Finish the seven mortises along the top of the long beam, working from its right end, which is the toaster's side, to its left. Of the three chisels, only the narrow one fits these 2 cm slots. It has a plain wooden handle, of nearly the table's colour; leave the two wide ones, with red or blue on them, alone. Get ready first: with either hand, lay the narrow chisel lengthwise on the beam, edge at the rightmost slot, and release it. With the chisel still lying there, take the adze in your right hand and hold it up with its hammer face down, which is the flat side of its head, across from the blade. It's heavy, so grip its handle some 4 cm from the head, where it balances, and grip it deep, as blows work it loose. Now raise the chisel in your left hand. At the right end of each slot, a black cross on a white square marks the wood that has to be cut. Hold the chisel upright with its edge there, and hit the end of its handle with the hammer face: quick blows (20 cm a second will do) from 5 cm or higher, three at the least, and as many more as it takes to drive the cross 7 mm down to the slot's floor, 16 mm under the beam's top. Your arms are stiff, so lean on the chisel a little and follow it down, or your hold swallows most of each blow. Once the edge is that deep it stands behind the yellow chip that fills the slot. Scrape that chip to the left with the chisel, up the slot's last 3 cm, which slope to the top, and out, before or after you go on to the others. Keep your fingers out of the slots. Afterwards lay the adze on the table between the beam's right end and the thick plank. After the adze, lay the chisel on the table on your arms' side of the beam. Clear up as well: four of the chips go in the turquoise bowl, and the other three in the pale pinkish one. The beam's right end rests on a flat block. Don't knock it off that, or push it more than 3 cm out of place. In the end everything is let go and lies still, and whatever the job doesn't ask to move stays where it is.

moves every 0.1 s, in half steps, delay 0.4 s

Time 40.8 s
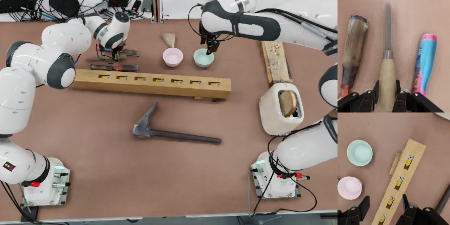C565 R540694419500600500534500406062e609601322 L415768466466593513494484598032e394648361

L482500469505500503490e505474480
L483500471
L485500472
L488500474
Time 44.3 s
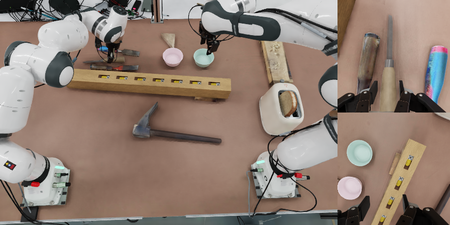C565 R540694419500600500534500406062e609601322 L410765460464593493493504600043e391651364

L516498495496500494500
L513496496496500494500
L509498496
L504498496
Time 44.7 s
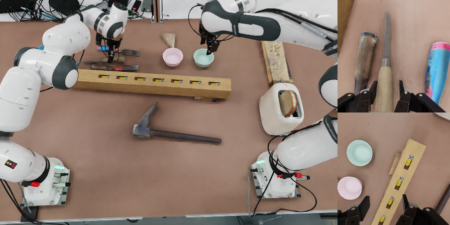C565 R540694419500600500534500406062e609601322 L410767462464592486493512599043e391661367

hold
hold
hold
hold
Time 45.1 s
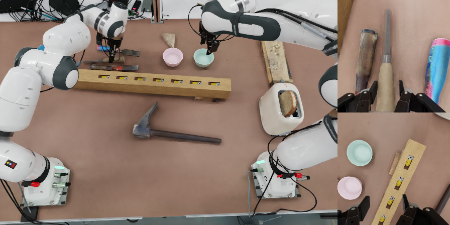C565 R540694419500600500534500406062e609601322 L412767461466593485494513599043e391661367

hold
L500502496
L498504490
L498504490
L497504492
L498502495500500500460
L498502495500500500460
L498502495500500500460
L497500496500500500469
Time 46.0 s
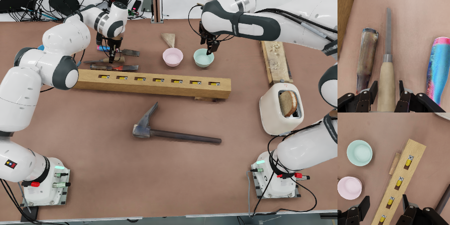C565 R540694419500600500534500406062e609601322 L412767461467593485494514599043e391661367

L497500496500500500469
L497500496500500500469
L497500496
L497500496
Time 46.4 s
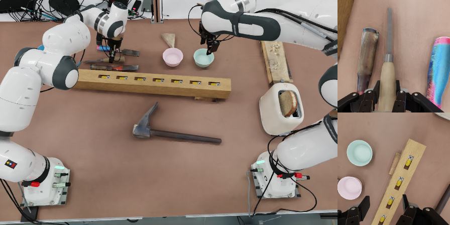C565 R540694419500600500534500406062e609601322 L412767461467593484494514599031e391661367

L497500496
L497500496
L497500496
L497500496
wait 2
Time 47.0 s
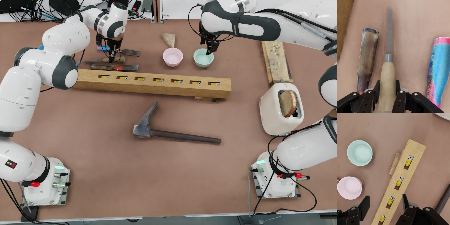C565 R540694419500600500534500406062e609601322 L412767461467593485494514599031e391661367

hold
hold
R492504494 L498492499
R485506490500502500500 L498482499
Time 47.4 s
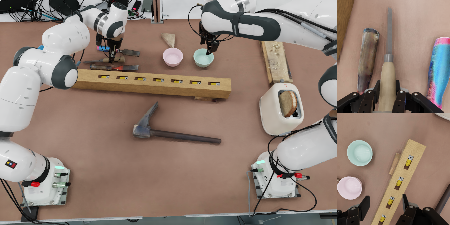C565 R540694419500600500534500406062e609601322 L412767460467593485494514599031e390660367

R466516474500506500500 L501458498499502502490
R447524459500508500500 L504434497502504501490
R429534446500512500500 L518418496504516500490
R418538441500516500500 L530410489506528501490
R418542441502516501500 L545416482508540502490
R419544443502516501500 L551424479512550504490
R422546445504516502500 L551432479513556505490
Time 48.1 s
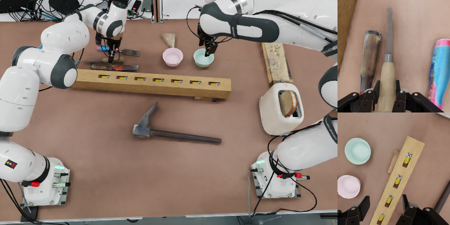C565 R537695416500600499533499406062e608601322 L411764460467593484494515599031e390657366

R424546446504518500500 L549436478513558505490
R427546445504518500500 L547436479514558503490
R430546444504516500500 L545434482513558500490
R432544443504516500500 L547434483513558500490
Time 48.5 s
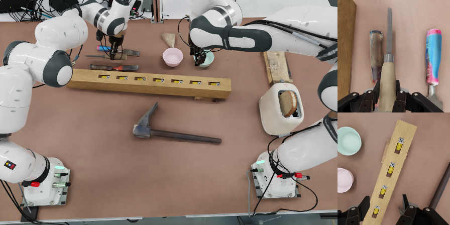C565 R527700406500600498527498404062e606602321 L419755457467594492512513598031e392647361

R435544442505516498500 L546432485513558500490
R436544441505516498500 L547432486513558500490
R436544441505514498500 L551432488514558498490
R437546439505514498500 L553432489514558498490
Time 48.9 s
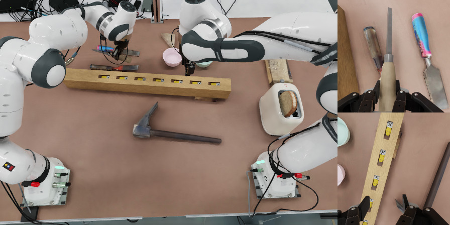C565 R517705396500600498520498402062e604602321 L427749452468595505539508592031e392636354

R439546438507514499500 L553432489515558496490
R442546437507514499500 L553436489515558496490
R444544434507514499500 L553440489513558496490
R445544432507514499500 L555446490513558496490
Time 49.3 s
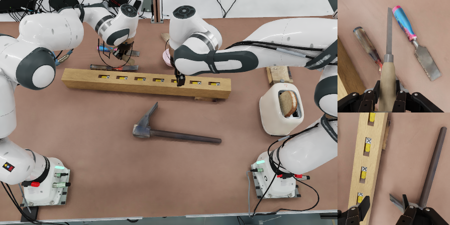C565 R509710386500600497514497401062e602603321 L435742448474595516563504578031e391627348

R446544430507516499500 L556450490513558496490
R448544429507516499500 L555454492512556495490
R448546429507514499500 L555458492512556495490
R452552431506514501500 L556462495511556492490
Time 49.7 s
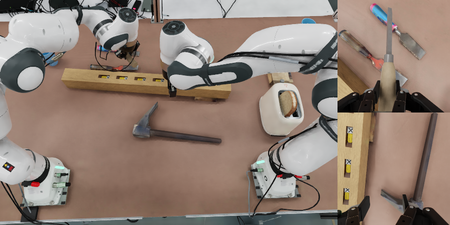C565 R501715375500600497507497400062e599603321 L444736443483595526582499557031e388620342

R456558433506512501500 L558468496511556492490
R458566436504512500500 L559470494509556491490
R464572439506512501500 L562472493509556491490
R464574439506512501500 L564472492507556490490
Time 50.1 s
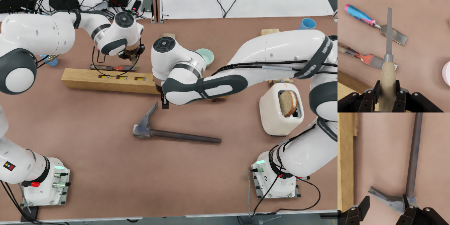C565 R495720364501600498500498400062e596604321 L452733439495595531595495532031e386617339

R463574432504514502500 L565472490505554489490
R467562441503512504500 L567472491504554488490
R472552454504510502500 L569472492502554487490
R481536475504508502500 L571474493503554486490
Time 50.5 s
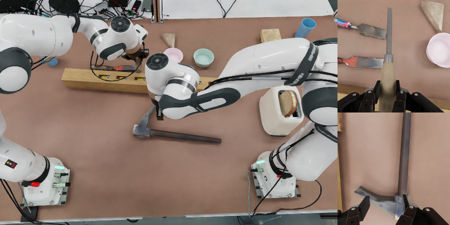C565 R491727355501600499496499400062e591606318 L460733435508594532600491503031e383616339

R487522491501508503500 L573478497501552485490
R489514499501508503500 L577482499499552484490
R491510500501506503500 L579484499498552486490
R490510497e487506478 L581484503498552486490
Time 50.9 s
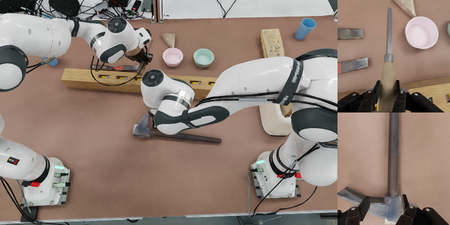C565 R487735346502600499493499400062e584608311 L468732430520594528596487475031e381615340

R489510495e486506475 L586480508496552485490
R490510493 L586480508495552484490
R492510494 L587478510494552486490
R496508498 L586478512492550485490e501562561
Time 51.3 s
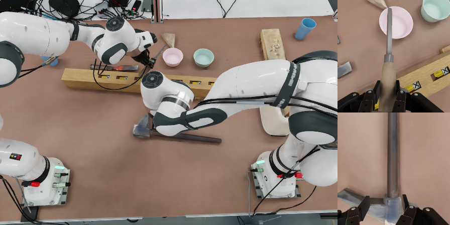C565 R487736346501600499491499400062e583608310 L475732424530594519585484450031e377617343

R499502506 L586476512492550485490
R501498507e495502484 L587476510492550485490
R500496504e497502480 L587476510489550486490
R498496499 L585476509489550486490
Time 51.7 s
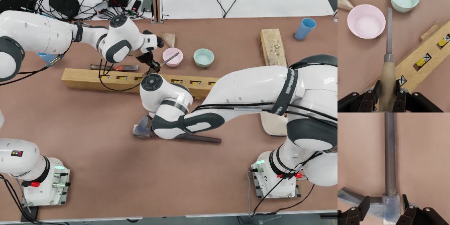C565 R486737345501600500490500400062e581609307 L484732419536593507567480428031e376621349

R499498493 L584478511489550486490
R501502494 L586484512488550487490
L586490512488550487490
Re493504483 L586496512488548489490
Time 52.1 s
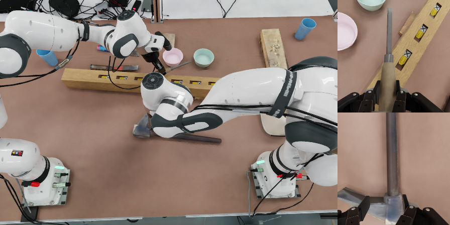C565 R486737346500600500490500401062e581609306 L493732414538592493544475414031e377628355

Re493504478 L585500514489548490490
L580514518491540491490
L572524525493532492490
L553526536496518494490
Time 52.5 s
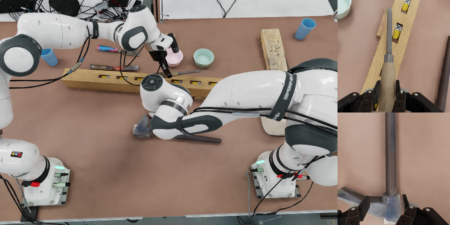C565 R486737345500600500490500400062e580609304 L501731409535591477517469406031e382637360

L536534545500508496490
R498498504e494504481 L520536548
Re493504478 L510534550
L505528547
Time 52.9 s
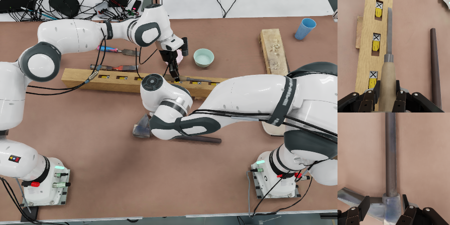C565 R486737345500600500490500400062e580610302 L512732404531588463494464407031e392649362

L504522545
L502520541505498503490
L502520541505498503490
Re497504480 L499524542505496503490
